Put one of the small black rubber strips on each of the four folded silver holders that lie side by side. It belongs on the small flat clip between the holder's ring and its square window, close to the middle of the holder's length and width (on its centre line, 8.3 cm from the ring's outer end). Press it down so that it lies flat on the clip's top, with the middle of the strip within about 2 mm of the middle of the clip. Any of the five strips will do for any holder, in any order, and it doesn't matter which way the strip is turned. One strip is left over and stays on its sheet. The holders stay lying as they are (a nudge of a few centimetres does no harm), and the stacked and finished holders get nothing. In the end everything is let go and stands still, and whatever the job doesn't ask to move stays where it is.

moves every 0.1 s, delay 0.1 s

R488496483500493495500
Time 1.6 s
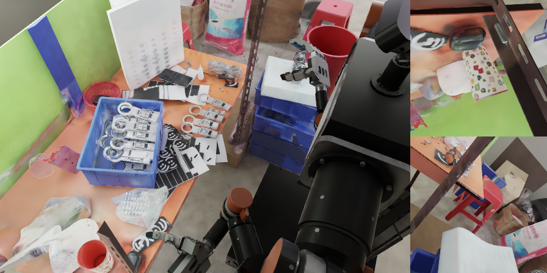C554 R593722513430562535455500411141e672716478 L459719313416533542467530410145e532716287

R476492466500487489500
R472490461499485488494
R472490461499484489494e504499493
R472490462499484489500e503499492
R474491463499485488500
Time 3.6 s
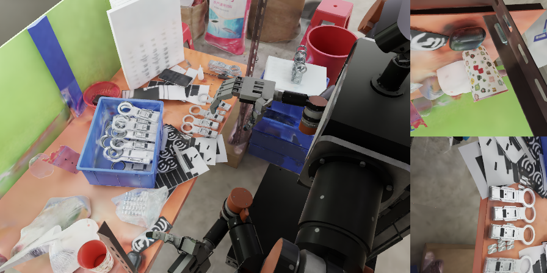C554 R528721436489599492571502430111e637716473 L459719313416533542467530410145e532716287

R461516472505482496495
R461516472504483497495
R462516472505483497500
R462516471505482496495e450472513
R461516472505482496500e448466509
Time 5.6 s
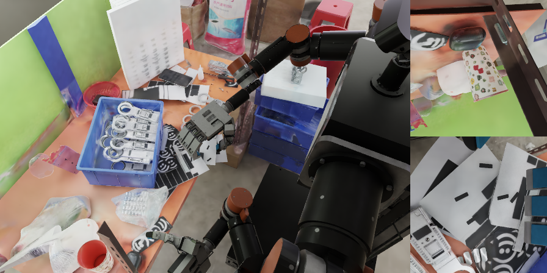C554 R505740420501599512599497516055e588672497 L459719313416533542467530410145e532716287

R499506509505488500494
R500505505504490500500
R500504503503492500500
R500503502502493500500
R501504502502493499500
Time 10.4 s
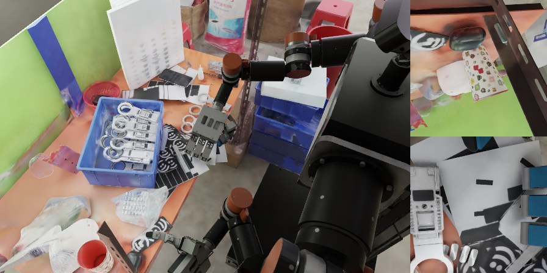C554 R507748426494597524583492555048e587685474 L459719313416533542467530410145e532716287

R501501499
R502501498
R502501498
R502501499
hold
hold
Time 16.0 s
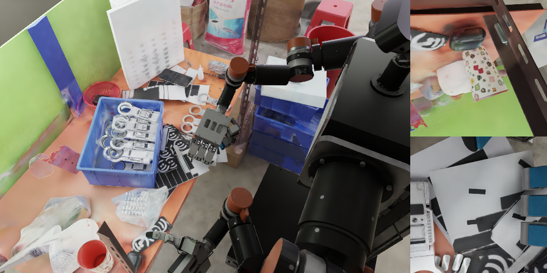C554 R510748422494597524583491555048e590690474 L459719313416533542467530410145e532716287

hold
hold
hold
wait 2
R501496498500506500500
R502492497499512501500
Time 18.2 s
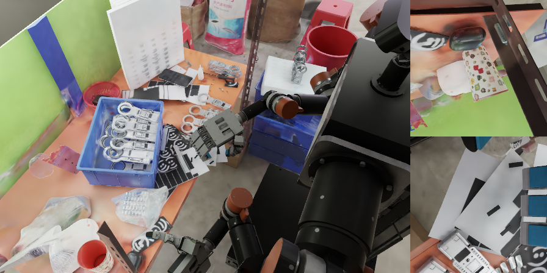C554 R514746418503598519600498491048e624713454 L459719313416533542467530410145e532716287

R502502498500504500500
R501502498499504500500
R501503498499503500500e504501498
R501503499500503500500e504501499
R501503501
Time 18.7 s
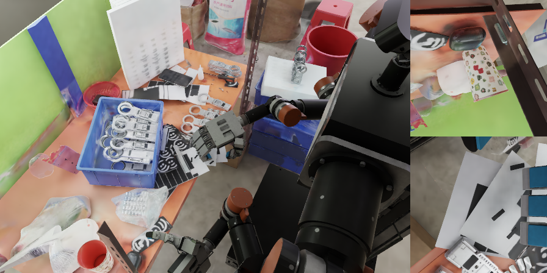C554 R514747417504598518599498484048e627713450 L459719313416533542467530410145e532716287

R502502499499502500500
R501502499499503500500
R501503499500503500500e505498491
R501503499500503500500
R501503499500503500500
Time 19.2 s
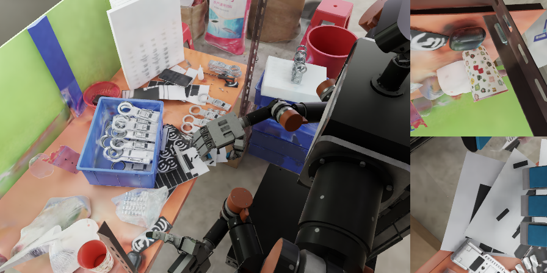C554 R515748417505598518598499479048e629712447 L459719313416533542467530410145e532716287

R501502499
hold
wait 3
R500501500
R500502501
R501502501
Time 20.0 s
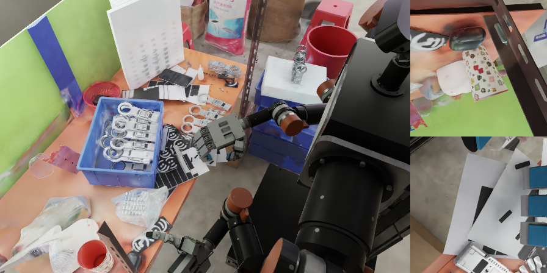C554 R515749417505598518597499477047e629713446 L459719313416533542467530410145e532716287

R501502501
R500502500
R500502499
hold
hold
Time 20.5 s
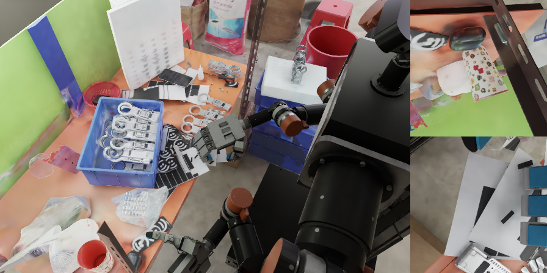C554 R515750417505598518597499477047e630713447 L459719313416533542467530410145e532716287

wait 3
R500501500
R500502501
R500501500
hold
hold
R501500499
R501500498
R502500498
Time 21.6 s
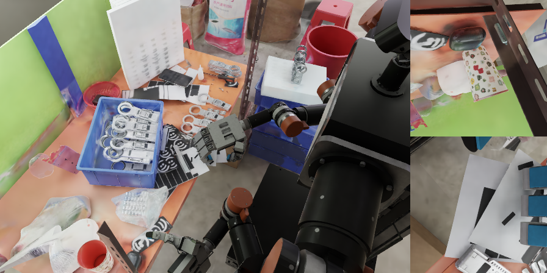C554 R516750416505598518597499478048e630713446 L459719313416533542467530410145e532716287

R502500498
R501500498
R501500498
hold
hold
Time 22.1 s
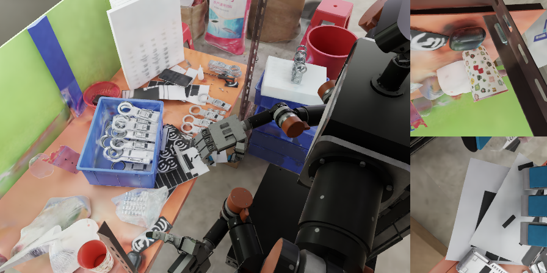C554 R516751416505598518597499478048e631713446 L459719313416533542467530410145e532716287

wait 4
R499500501
R499499502
R500499502
R501500502
R502500502
R502500502
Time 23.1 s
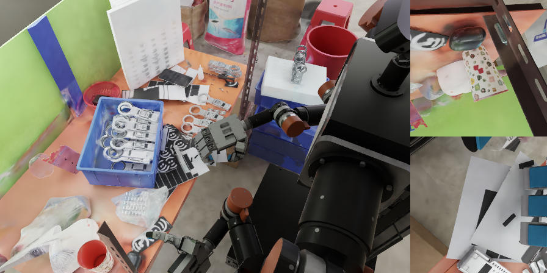C554 R517750416505598518597499477048e631713446 L459719313416533542467530410145e532716287

hold
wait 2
R501501499
R501500499
R501500498
R502500498
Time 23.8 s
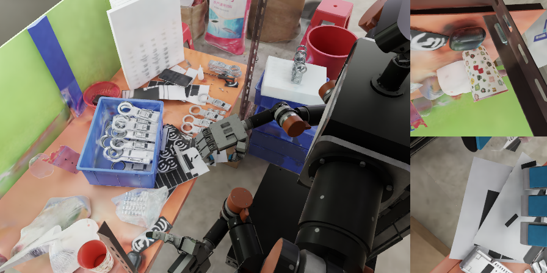C554 R517750416505598518597499478048e632713446 L459719313416533542467530410145e532716287

R502500498
R502500499
R501500499
hold
hold
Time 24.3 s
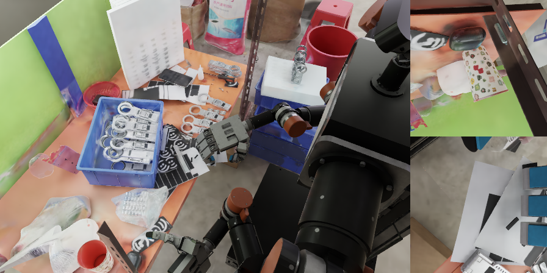C554 R518750415505598518597499478048e632713445 L459719313416533542467530410145e532716287

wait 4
R498500501
R497500500
R498500499
R498500499
R498500498
R498500499
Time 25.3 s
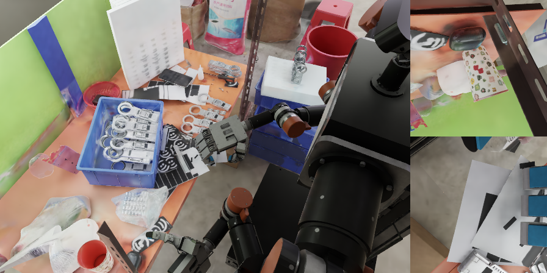C554 R517750415505598517598499478048e631713445 L459719313416533542467530410145e532716287

hold
hold
R501500499
R502500499
R502500499
R502500499
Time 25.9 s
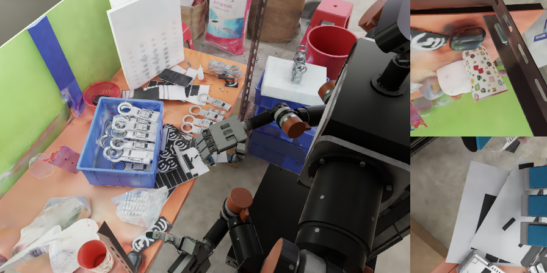C554 R517750415505598518598499478048e631713445 L459719313416533542467530410145e532716287

R502500499
R503501499
R503501499
R502500499
hold
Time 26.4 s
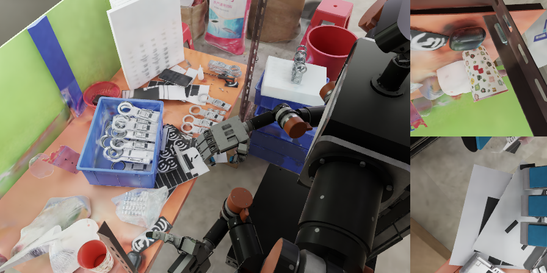C554 R518751414505598518598499478048e632713445 L459719313416533542467530410145e532716287

hold
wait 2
R501500500
R502500500
R502500499
hold
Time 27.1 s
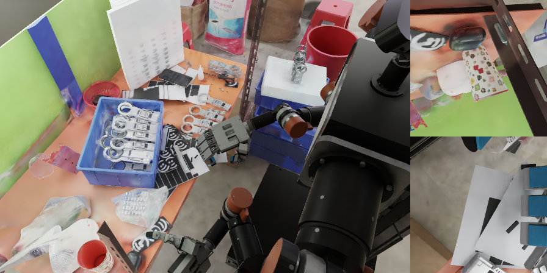C554 R519751414505598518598499478048e633713445 L459719313416533542467530410145e532716287

hold
hold
hold
R499500500
R498500500
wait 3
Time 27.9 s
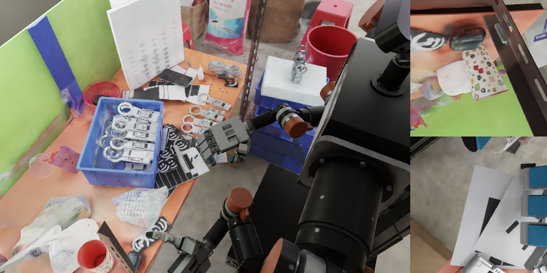C554 R519751414505598518598499478048e633713445 L459719313416533542467530410145e532716287

hold
R501500499
R502500499
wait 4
R501500499
R501500498
hold
hold
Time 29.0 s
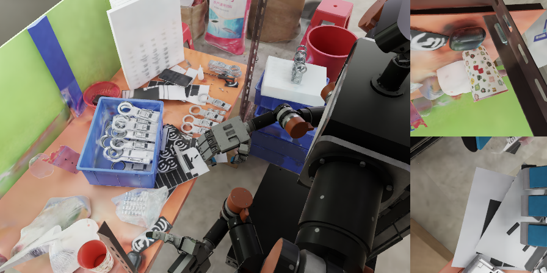C554 R519751414505598517598499478048e633713444 L459719313416533542467530410145e532716287

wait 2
R499498501
R498497502
R498492502
R499488502
R499488501
R495493499500495503479
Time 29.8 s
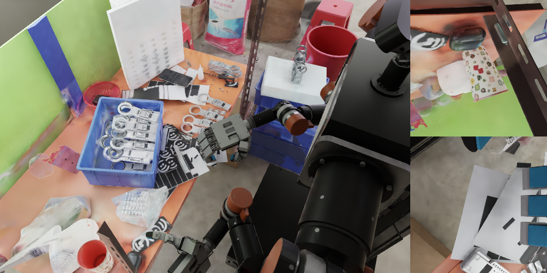C554 R519747415505598517598499479048e632714448 L459719313416533542467530410145e532716287

R492497497501490506479
R491499499502488507506e487508537
R491500499501488507500e485505540
R491500498500489507500
R492502500502490506500
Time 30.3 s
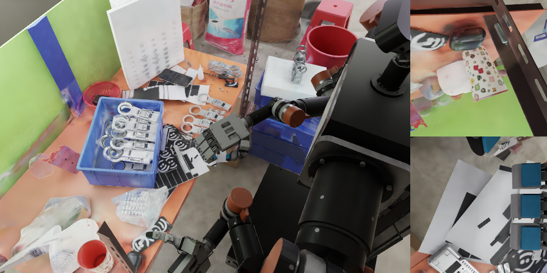C554 R514746412489598517599511500025e625716464 L459719313416533542467530410145e532716287

R495502500501493504500
R495502500501494504500
R494502499501493504500
R494503500501493504500
R496502501501495503500
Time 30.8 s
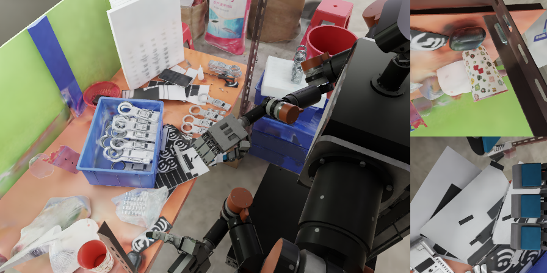C554 R512747411479597515597519513026e616713481 L459719313416533542467530410145e532716287

R497502501501496503500
R497502499500495503500
R496503500501495502500
R496502500500496502500
R498501499499497502500
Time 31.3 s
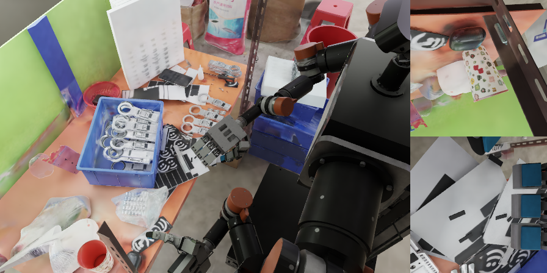C554 R510748411473595516595523521026e610708489 L459719313416533542467530410145e532716287

R498500499499497501500
R498500499
R499500498498499500500e510510483
R499502499500497501500e510510481
R499502499498498500500
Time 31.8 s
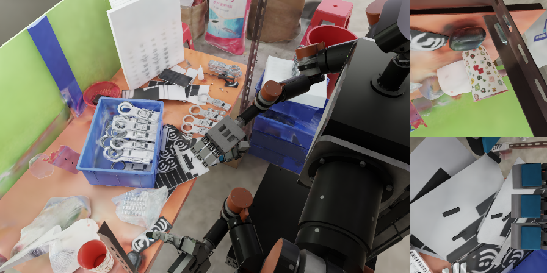C554 R509749411470594514593525526026e610708487 L459719313416533542467530410145e532716287

R498501499499498501500
R499501499500498501500
R498501499500498501500
R498501499500498502500e500501491
R498501499500498501500e500501491
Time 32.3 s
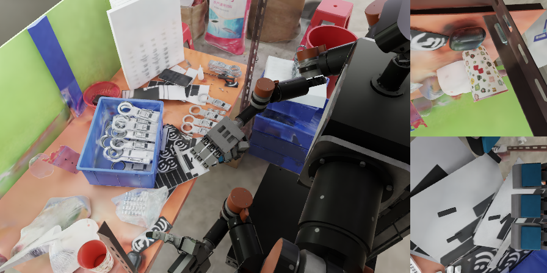C554 R508750411467594513591528530026e610709483 L459719313416533542467530410145e532716287

R499501499499498501500
R498501499500498502500
hold
hold
hold
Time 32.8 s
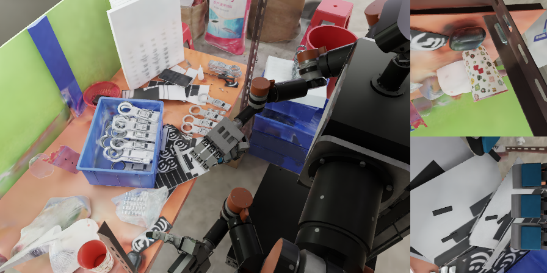C554 R508750410465593512590529532026e610709481 L459719313416533542467530410145e532716287

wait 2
R506500501497502499509
R512501502495505497509
R514502502494506497505
R509502501497504499500
R509502501497504498517
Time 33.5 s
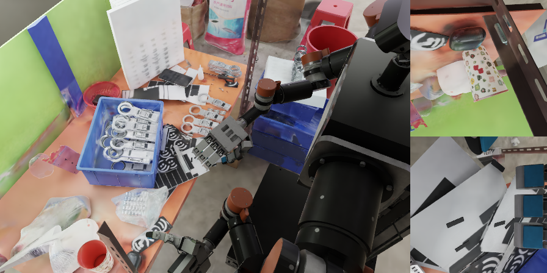C554 R512750411469595508593529523034e617713482 L459719313416533542467530410145e532716287

R513501501495505497517
R515502501495506497508
R509502501497504499500
R509502501497504499516
R512502501495506497516
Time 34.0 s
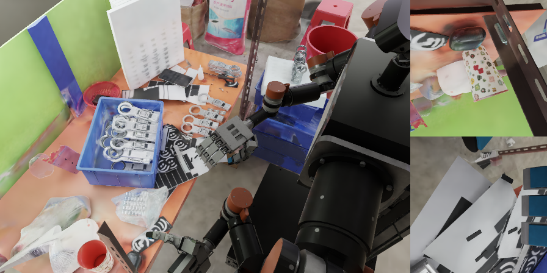C554 R517751411472596504595527514053e624716482 L459719313416533542467530410145e532716287

R514502501495506497508
R509501501497504498500
R508502501497503499516
R510502501496504499516
R511501501495505497507
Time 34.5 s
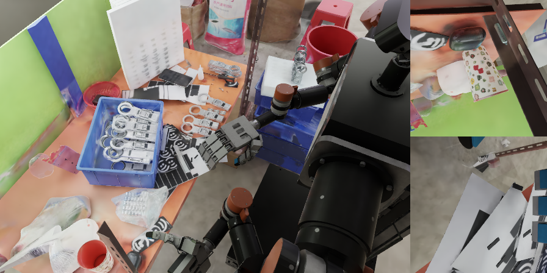C554 R523751412476597498597524502077e633719481 L459719313416533542467530410145e532716287

R509501501496504498500
R507501500498503499500
R507501500497503498516
R507501501498502499516
R506501501498503499508
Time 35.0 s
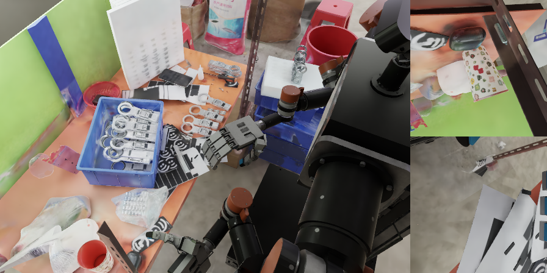C554 R527752412479598494598521495091e639721479 L459719313416533542467530410145e532716287

R506501500498503499500
R505501500498502499500
R504501501498502499500
R504501500498502499500
R504500500
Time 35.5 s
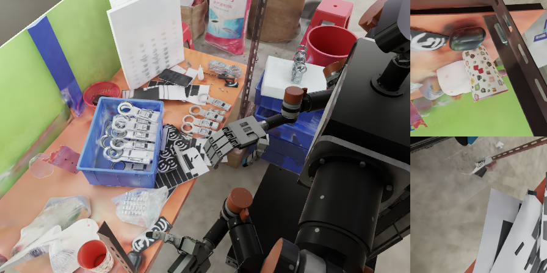C554 R529752413480598491598519490092e643721477 L459719313416533542467530410145e532716287

R504500500499501499500
R503501500
R501502500e505500492
R500502500e505500490
R501502500
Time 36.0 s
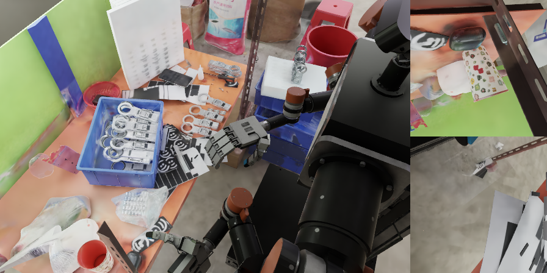C554 R530752413481598491598518489092e645722475 L459719313416533542467530410145e532716287

R501503500
R500503500
R500502500
R500502500
R500503499
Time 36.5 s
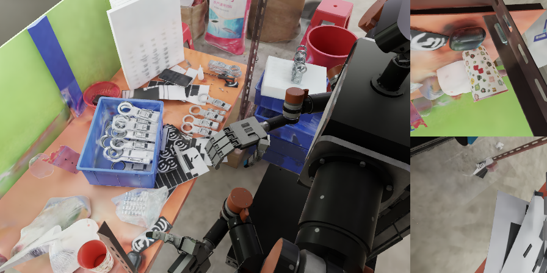C554 R530753413481598491598518489092e645722473 L459719313416533542467530410145e532716287

R500503499
R500502500
R500502500
hold
hold
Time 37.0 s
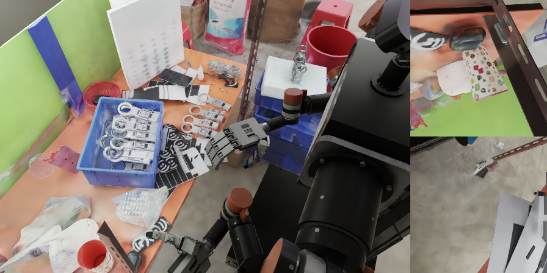C554 R530755413481598491598518489092e646722472 L459719313416533542467530410145e532716287

hold
hold
R500501500
R500501501
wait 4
R500501500
R500502500
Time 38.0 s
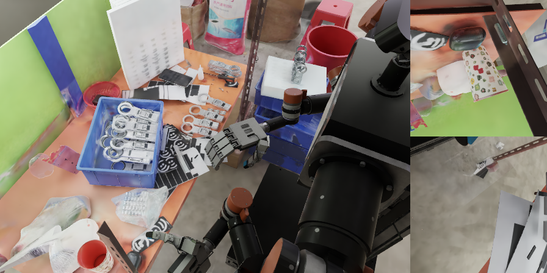C554 R530755413481598491598518489092e646722472 L459719313416533542467530410145e532716287

R500502500
R500502501
hold
hold
hold
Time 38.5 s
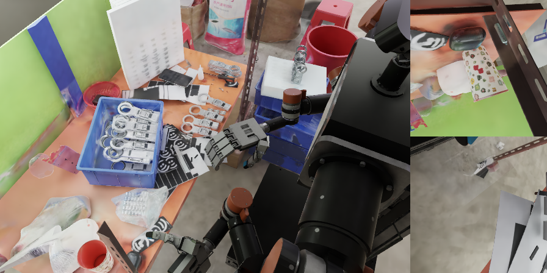C554 R530756413481598491598518489092e645721471 L459719313416533542467530410145e532716287

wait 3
R499499499499500500495
R497499498499500500495
R496499498500501500492
R495498498
R495498497500500500493
R495498497500499500495
